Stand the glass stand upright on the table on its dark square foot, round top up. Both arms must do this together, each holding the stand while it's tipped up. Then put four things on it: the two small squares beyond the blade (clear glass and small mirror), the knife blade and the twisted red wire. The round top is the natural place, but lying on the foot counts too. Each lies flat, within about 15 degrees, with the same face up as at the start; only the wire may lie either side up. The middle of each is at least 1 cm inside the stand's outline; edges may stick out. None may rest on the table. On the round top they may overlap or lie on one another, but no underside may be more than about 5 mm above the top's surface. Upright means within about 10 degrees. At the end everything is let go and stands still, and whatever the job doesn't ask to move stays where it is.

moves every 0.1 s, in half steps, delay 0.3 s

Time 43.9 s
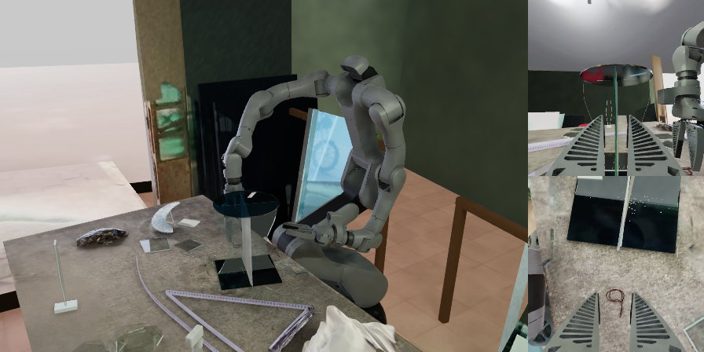C520 R472734688506599484406500466056e500612768 L520698648407473476475501597039e634661683

R502508501
R500506500
R498504499
R500504500
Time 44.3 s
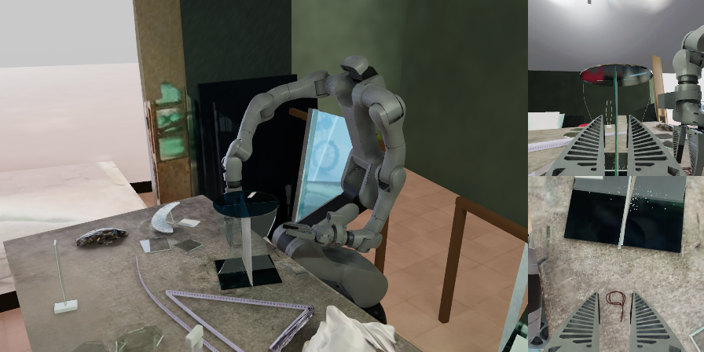C520 R472737688506598484406500465056e501614767 L520698648407473476475501597039e634661683

hold
R500502500502500501495
R500500500502500501495
R499500502500500500495
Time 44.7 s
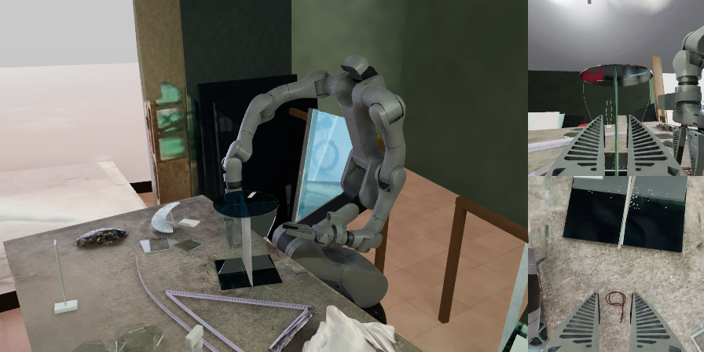C520 R472738688506598484406500465056e501615766 L520698648407473476475501597039e634661683

R499500504500500500495
R499500502500500500495
R500500500500500500495
R498500499500500500495
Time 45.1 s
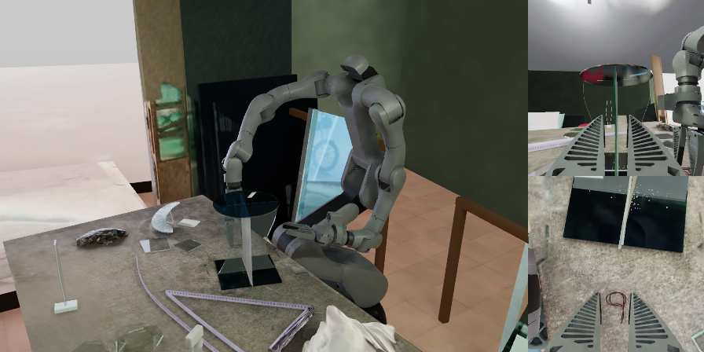C520 R473738688506599484406500465049e502615766 L520698648407473476475501597039e634661683

R498500499500500500495
R501500498500500500495
R503500499500500500495
R502500501500500500495
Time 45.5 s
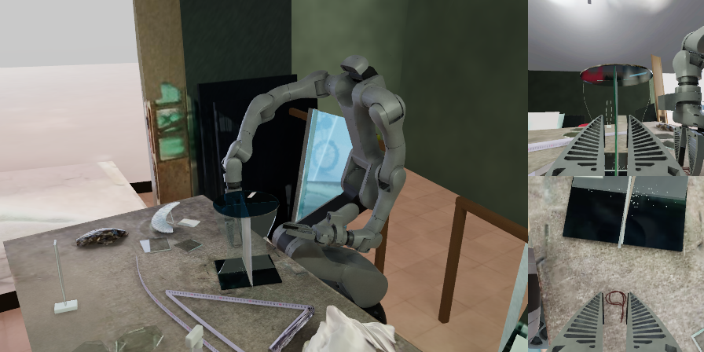C520 R472738688506599484406500465040e502615766 L520698648407473476475501597039e634661683

R500500500500500500495
R497500501500500500495
R497500501500500500495
R500500500500500500495
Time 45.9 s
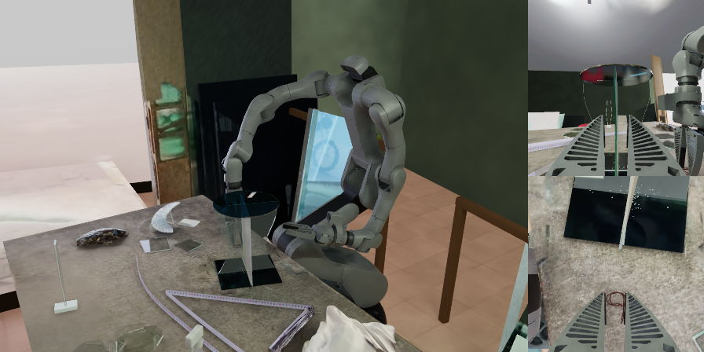C520 R473738688506599484406500465032e502615766 L520698648407473476475501597039e634661683

R500500500500500500495
R500500500500500500495
R500496500500500500507
R500490500
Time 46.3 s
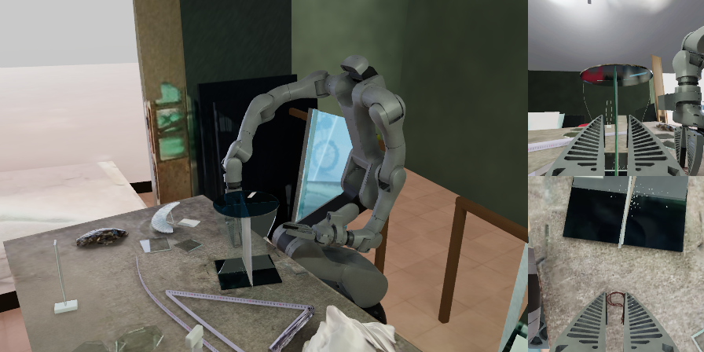C520 R472738688506599484406500465029e502615766 L520698648407473476475501597039e634661683

R500478500
R498468499500500500495
R500500500500500500495
R500500500500500500495
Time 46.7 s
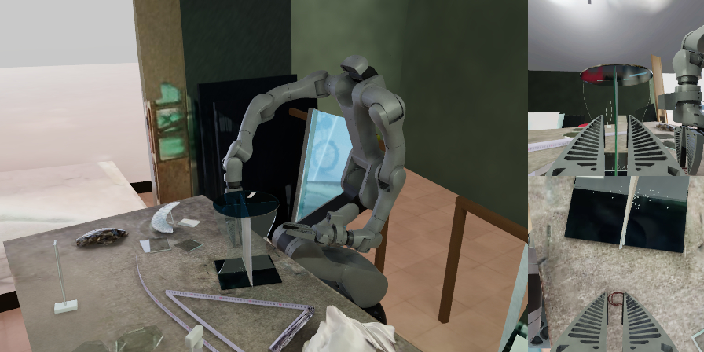C520 R473737688506599484406500465025e501614766 L520698648407473476475501597039e634661683

R504498499500500500495
R501494498500500500495
R496496499500500500495
R498498499500500500495
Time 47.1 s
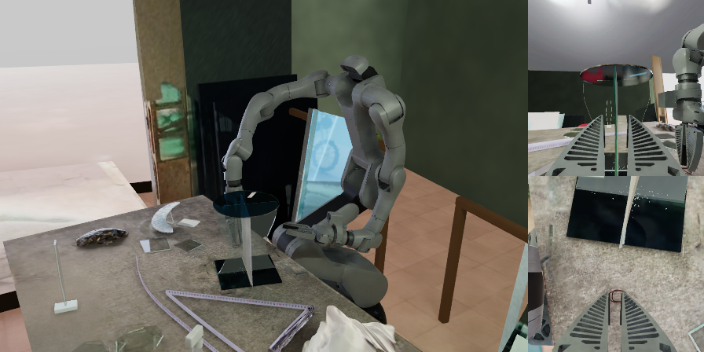C520 R473736688506599485407500464017e501613767 L520698648407473476475501597039e634661683

R501498498500500500495
R499496497500500500495
R499498497500500500495
hold
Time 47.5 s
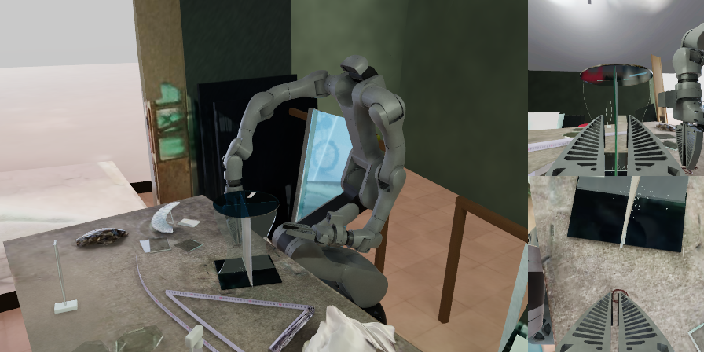C520 R473736689506599485407500464007e500613767 L520698648407473476475501597039e634661683

hold
hold
R502500501500500500507
R502494501500500500540
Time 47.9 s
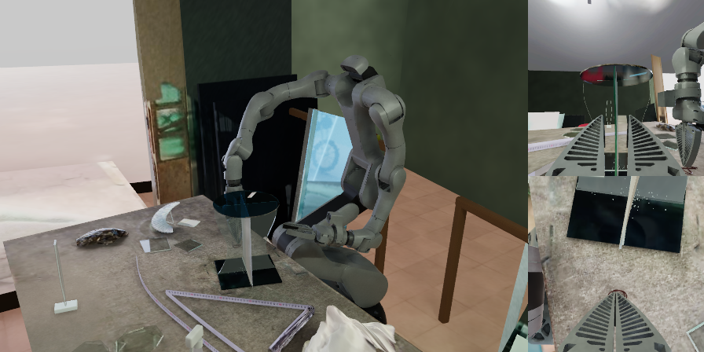C520 R473735688506599485407500464000e500613767 L520698648407473476475501597039e634661683

R500488500500500500540
R497472501500502500540
R498458499498502499522
R496468499498502499512
R494486498
hold
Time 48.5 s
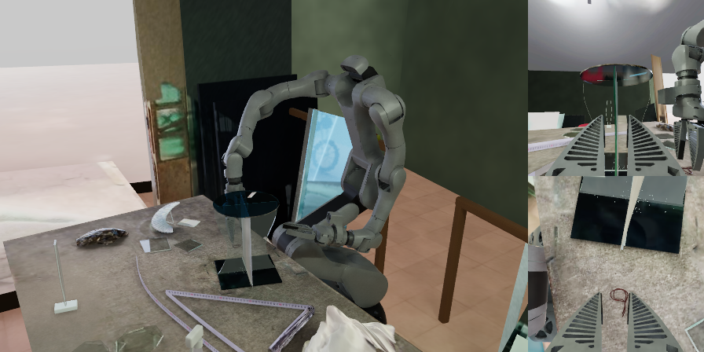C520 R473732689506599485407500464050e499611768 L520698648407473476475501597039e634661683

hold
hold
hold
hold
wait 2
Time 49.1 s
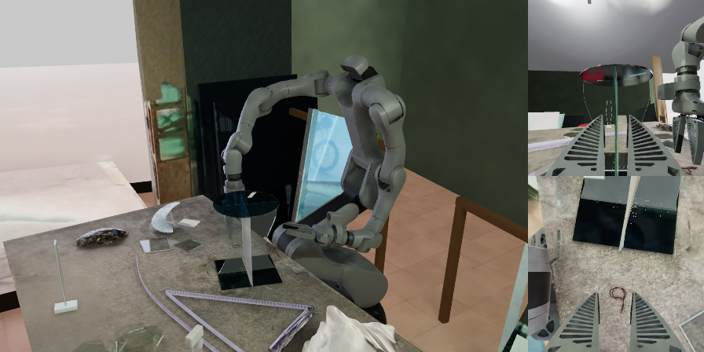C520 R473729688506599485407500464056e499609768 L520698648407473476475501597039e634661683

R498514499504504501500
R496528499508506503500
R503526499506504502500
R504524499504504501500
R499524502504504501500
R502524501504504501500
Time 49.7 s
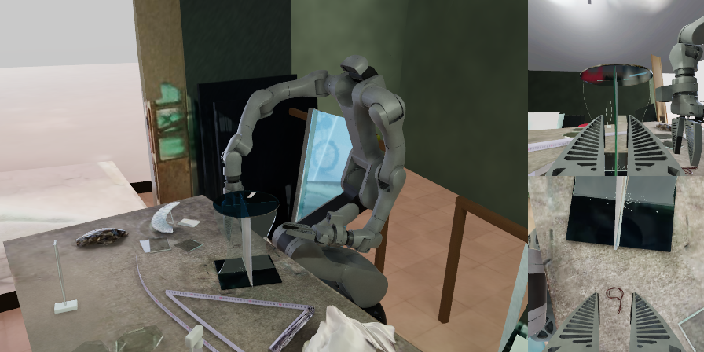C520 R471731688504599487406500467056e500611765 L520698648407473476475501597039e634661683

R504520501
R504514501502502501500
R502512501
R502514501
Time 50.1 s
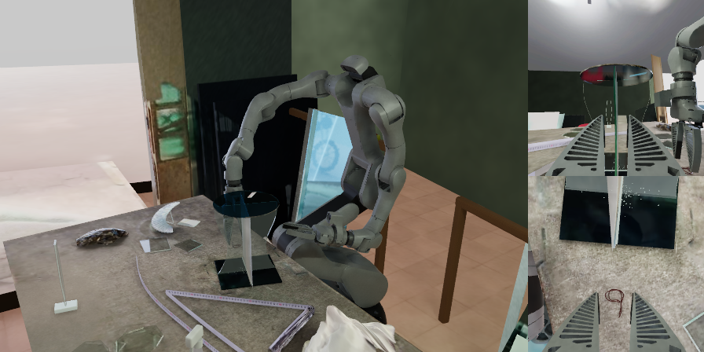C520 R471735688503599489405500470056e502613762 L520698648407473476475501597039e634661683

R502514501
R500512500
R500510500
R501510503
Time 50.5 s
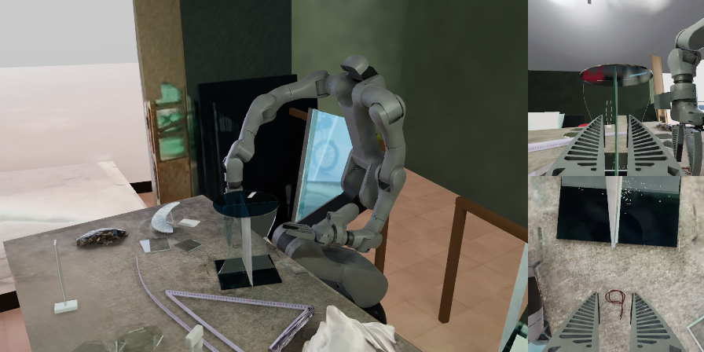C520 R471737688503599490404500471056e503615761 L520698648407473476475501597039e634661683

R501508503
R499508504
R499508504
R501506504
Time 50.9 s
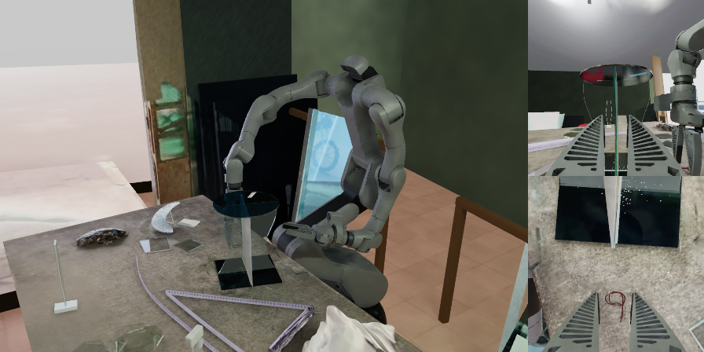C520 R471738687503599489404500472056e504615761 L520698648407473476475501597039e634661683

R501506503
R501506504
R501504503
hold
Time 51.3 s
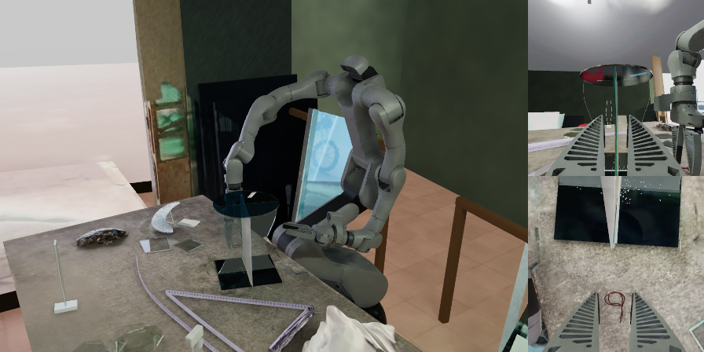C520 R471738687503599489404500472056e504616761 L520698648407473476475501597039e634661683

hold
R502502501502500501495
R500500500502500501495
R499500502500500500495
R497500503500500500495
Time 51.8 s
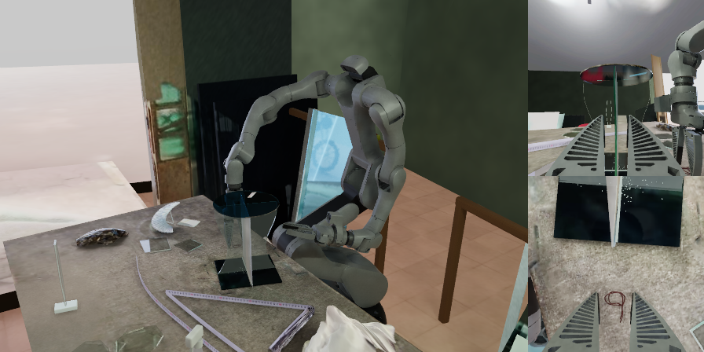C520 R471739688503599490404499471056e504616761 L520698648407473476475501597039e634661683

R497500501500500500495
R499498497500500500495
R501498498500500500495
R501500498500500500495
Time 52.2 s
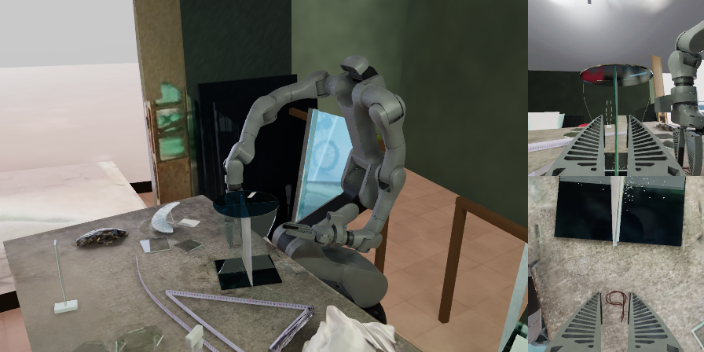C520 R471739688503599490404500471047e504616761 L520698648407473476475501597039e634661683

R500500500500500500495
R500500500500500500495
R500500500500500500495
R500500500500500500495
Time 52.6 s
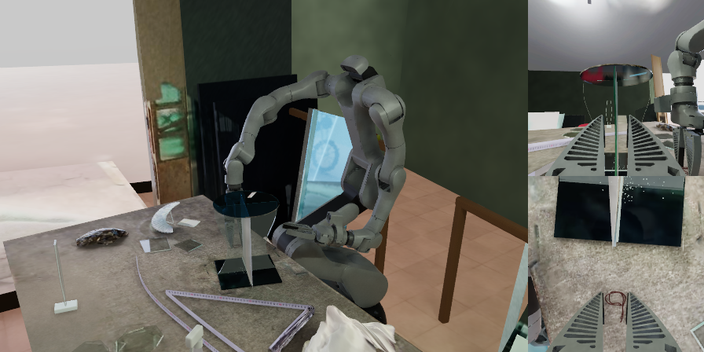C520 R471739688503599490404500471039e504616760 L520698648407473476475501597039e634661683

R500500500500500500495
R500500500500500500495
R500500500500500500495
R500494500500500500507
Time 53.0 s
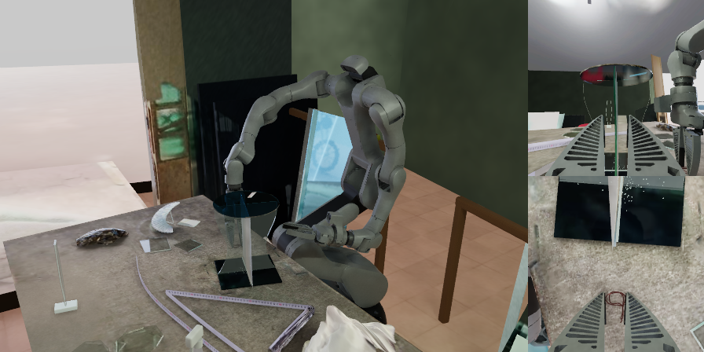C520 R471739688503599490404500471033e504616760 L520698648407473476475501597039e634661683

R500490500
R497478501
R498468499
R497458497
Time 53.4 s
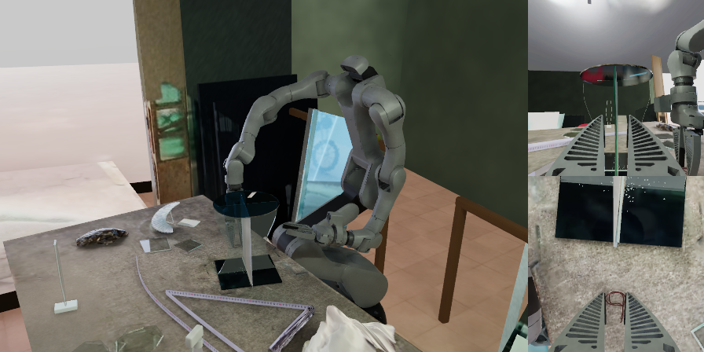C520 R472739688503599490405500470033e504615761 L520698648407473476475501597039e634661683

R497454497
R497470497
R497486497
R499496497
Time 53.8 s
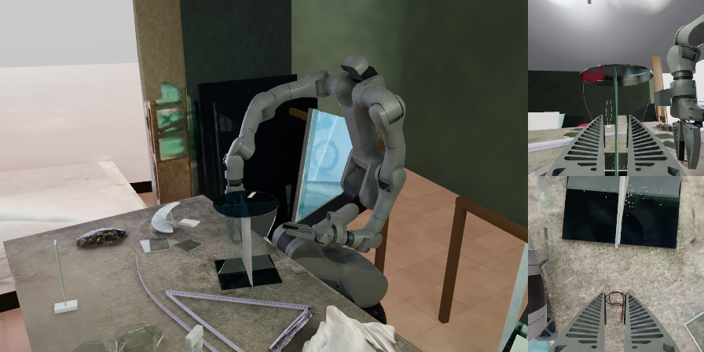C520 R472733688503600490405500470033e502612762 L520698648407473476475501597039e634661683

R501496498
R501498498
hold
hold
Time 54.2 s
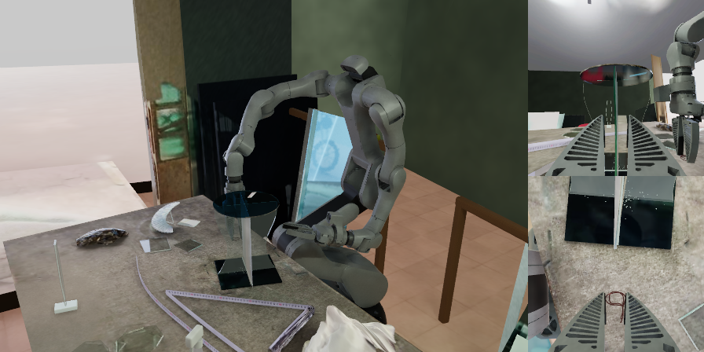C520 R472730688503599490405500470033e500610763 L520698648407473476475501597039e634661683

hold
R500474500
R499448502497502501500
R494414504485510501500
R492392510476516502500
R488384521476518502500
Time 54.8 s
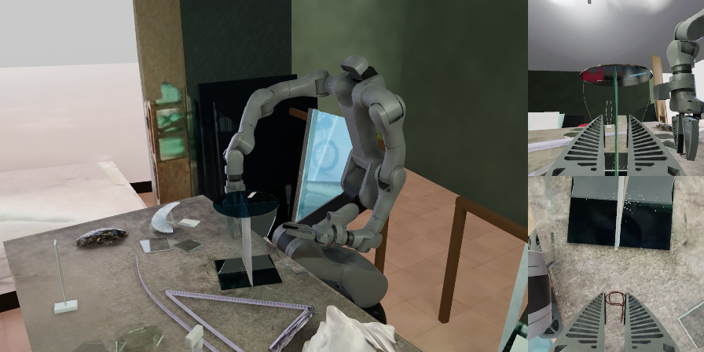C520 R472727688503599490404500471033e499608765 L520698648407473476475501597039e634661683

R492384523478518501500e490476603
R494386517481520499500e498484582
R503396520486520497500
R507396509488518498500
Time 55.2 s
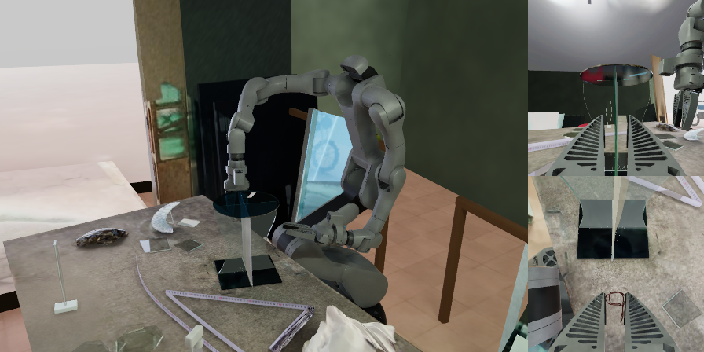C520 R472705687501596474402495481033e494599781 L520698648407473476475501597039e634661683

R506392496490518498500
R517398483492518497500
R523402472496518499500
R532414454499516497500
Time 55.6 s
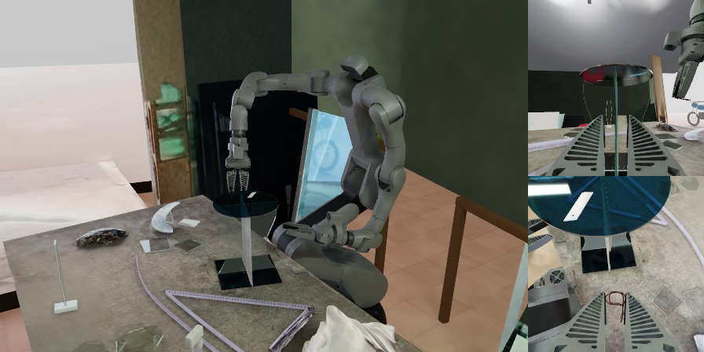C520 R473682688498593463400496495033e494595792 L520698648407473476475501597039e634661683

R537424439501516498500e492440433
R537446435503514499500e497428431
R523452432503512503500
R525462432504510501500
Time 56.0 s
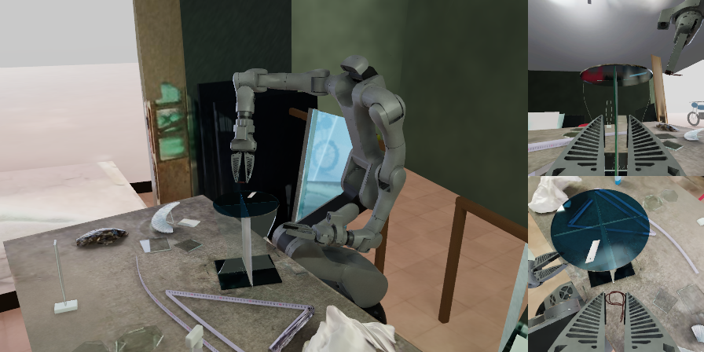C520 R480663681496592461400500509033e493589786 L520698648407473476475501597039e634661683

R516476455502506501500
R519490454504506501500e513450454
R529498444507510498500e520446435
R533484427506512500500
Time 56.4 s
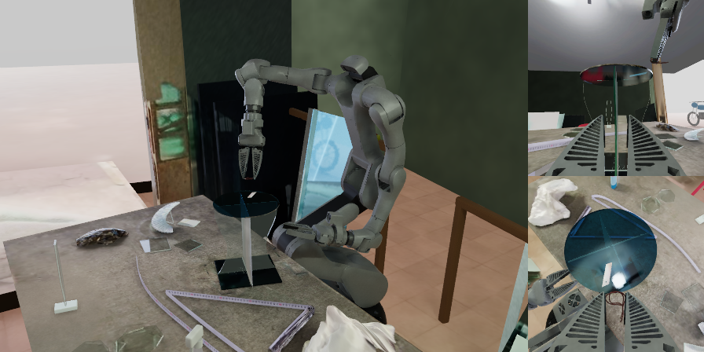C520 R486655669494593464401500517033e493578773 L520698648407473476475501597039e634661683

R517492453504506501500
R520508456506506502500
R524520451509508499500
R530520447508508501500
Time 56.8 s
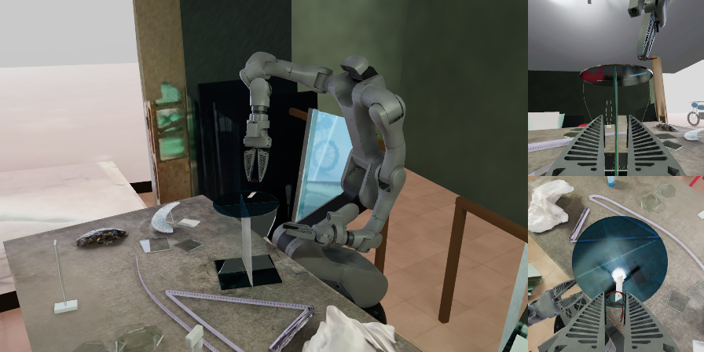C520 R492654660494595469403501524033e497570761 L520698648407473476475501597039e634661683

R521516465506506500500e532490448
R513520475e521494467
R508520477
R509522482
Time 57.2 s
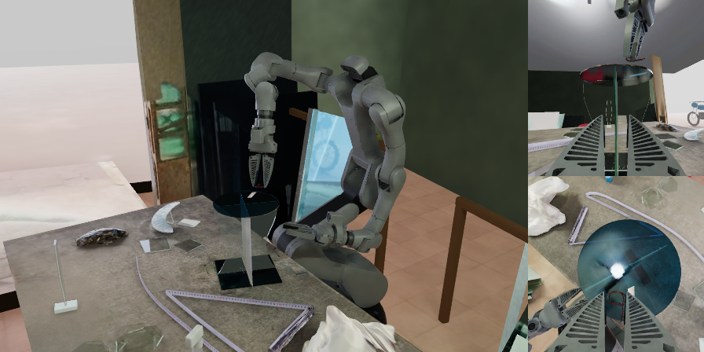C520 R496658651493596474404500529033e503570749 L520698648407473476475501597039e634661683

R507522488
R502520490
R498516493
R497516497
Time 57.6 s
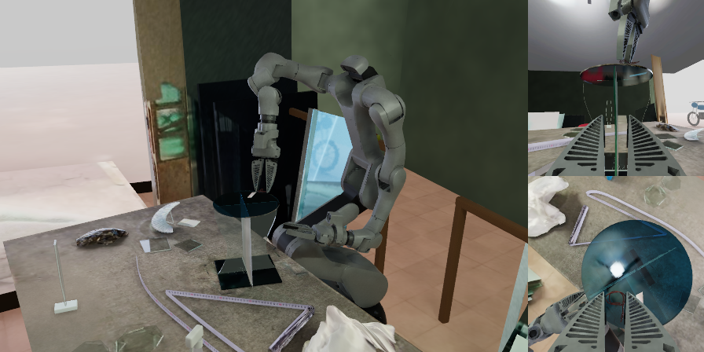C520 R499661648493597475404500529033e505570744 L520698648407473476475501597039e634661683

R496516499e503498497
R496516501e503498497
R497508497
R496510499
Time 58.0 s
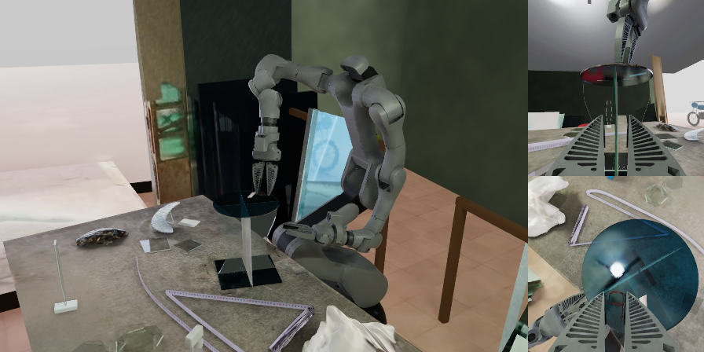C520 R499663647493597475405500530033e506571743 L520698648407473476475501597039e634661683

R496512501
R496510501
R496506501
R496506501
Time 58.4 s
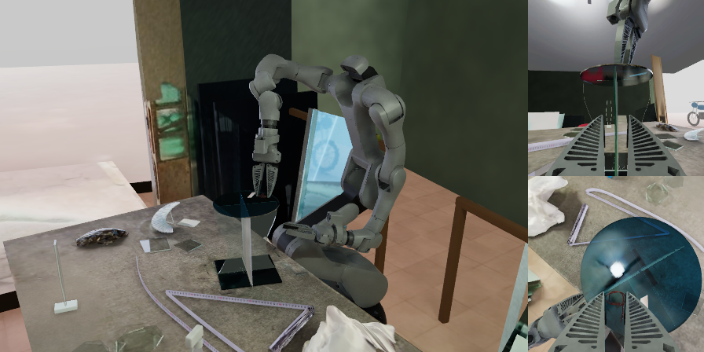C520 R499665647493597475404500530033e506571743 L520698648407473476475501597039e634661683

R496506501
R496506501
R496504501
hold
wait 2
